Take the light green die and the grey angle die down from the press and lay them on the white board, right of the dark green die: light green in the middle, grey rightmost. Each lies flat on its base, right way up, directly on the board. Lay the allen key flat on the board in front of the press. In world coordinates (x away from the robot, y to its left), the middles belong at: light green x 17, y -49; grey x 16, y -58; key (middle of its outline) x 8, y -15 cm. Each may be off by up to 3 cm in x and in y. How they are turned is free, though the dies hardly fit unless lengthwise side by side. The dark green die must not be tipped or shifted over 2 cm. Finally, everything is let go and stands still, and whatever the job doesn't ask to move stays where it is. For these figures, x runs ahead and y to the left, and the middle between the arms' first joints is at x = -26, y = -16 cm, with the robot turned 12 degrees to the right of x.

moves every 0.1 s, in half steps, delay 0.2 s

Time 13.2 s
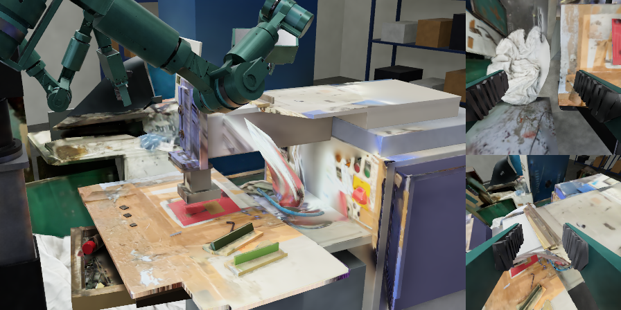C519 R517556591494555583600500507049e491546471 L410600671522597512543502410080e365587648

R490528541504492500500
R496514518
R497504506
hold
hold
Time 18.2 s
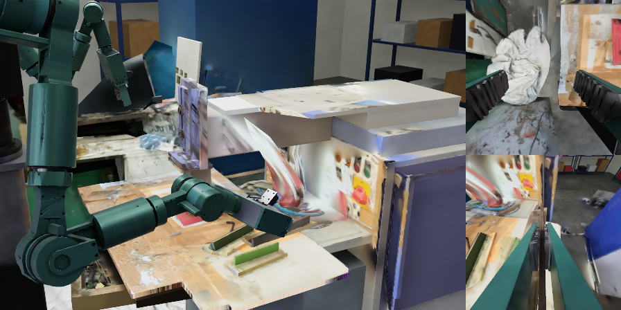C519 R530634503568550553561499421007e431593412 L410600671522597512543502410080e365587648

R498550496500504500494
R500522498
hold
hold
hold
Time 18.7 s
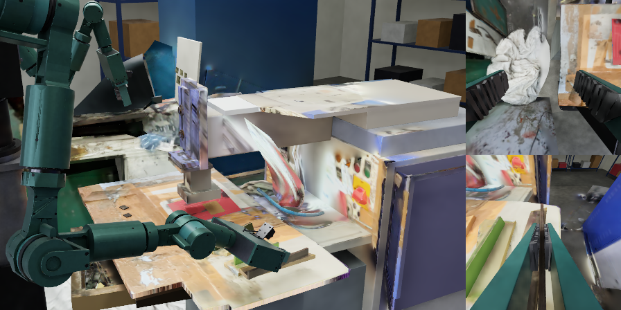C519 R529646502570551550559499419007e427594415 L410600671522597512543502410080e365587648

hold
R502514500
R500528500
R500526500
R500520500
R500518500
R500518502
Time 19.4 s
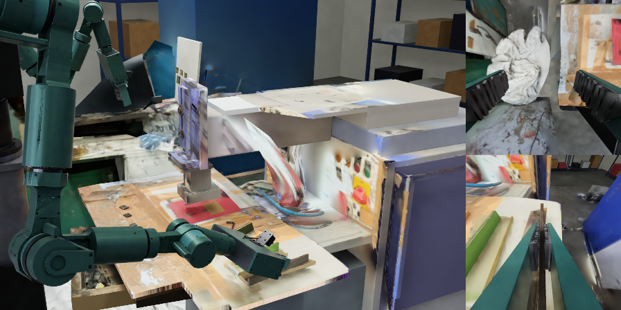C519 R529652502570550550558499419007e428594415 L410600671522597512543502410080e365587648

R502510502
hold
hold
hold
R498500498500500500520
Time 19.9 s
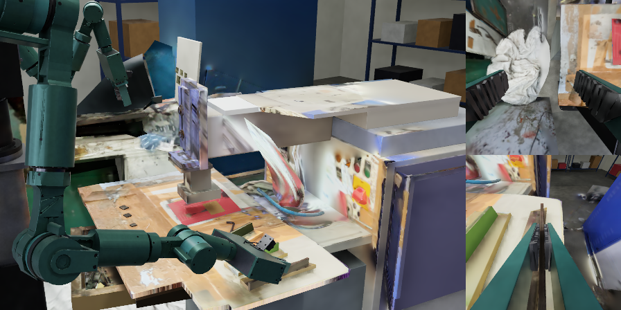C519 R530653502571550550558500419007e429594416 L410600671522597512543502410080e365587648

R500498498500500500520
R500498500500500500514
hold
hold
hold
R500478500
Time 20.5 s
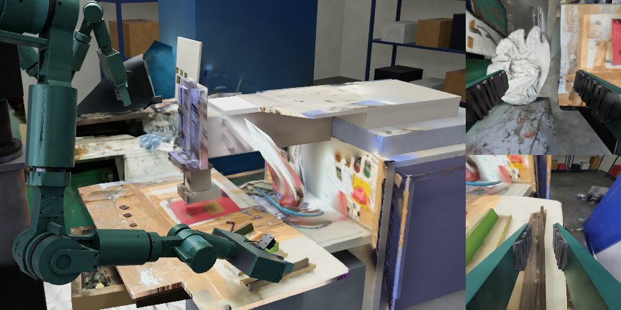C519 R530652502571549551558500419026e429594416 L410600671522597512543502410080e365587648

R500456500
R498430504500498500500
R495412506498496502500
R478424542489484505508
R462446576483474510508
R451474599478466514500
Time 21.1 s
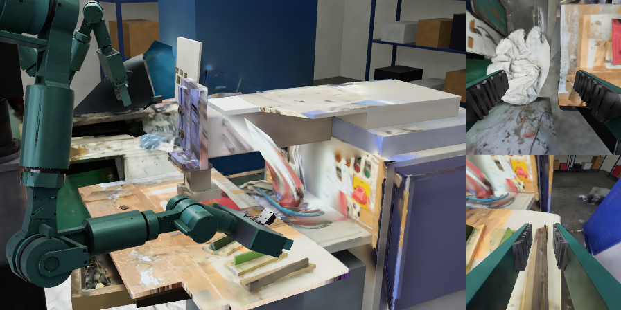C519 R528635506567553553563498422030e430593417 L410600671522597512543502410080e365587648

R451492607476464514500
R449500607476464514500
R449498607476464514500
R448498609476462514500
R448498611476462516500
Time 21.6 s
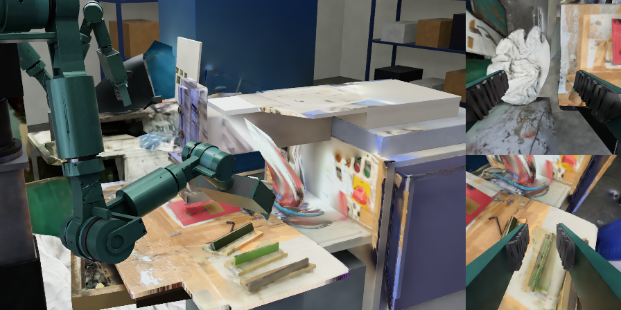C519 R514633533541572556585494447033e447591433 L410600671522597512543502410080e365587648

R450502609478464516500
R450508609478464514500
R461530584483470510500
R475548562487478509500
R489550533491488505500
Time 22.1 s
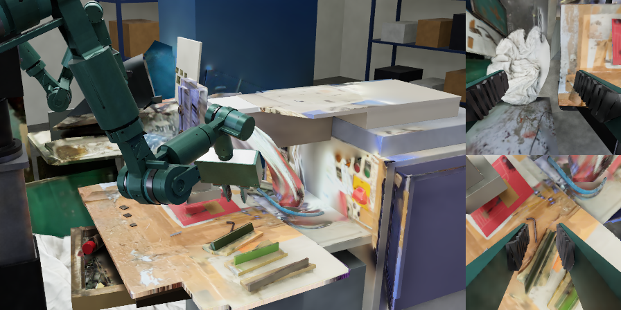C519 R501637560513586549598498478033e460582458 L410600671522597512543502410080e365587648

R496538520496494502500
R499520508
R500506502
hold
hold
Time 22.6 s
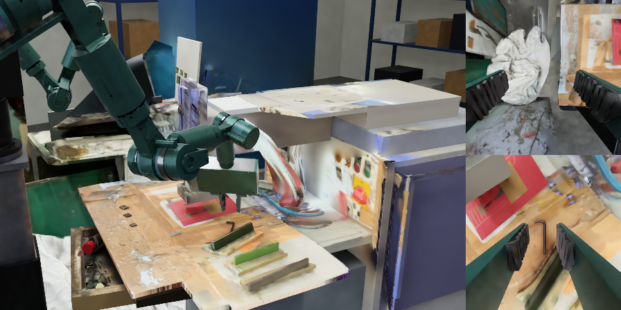C519 R500646564507589545599500484033e462577467 L410600671522597512543502410080e365587648

hold
R502518504500500500484
R503536506500502500484
R503544508500504500491
R501546508
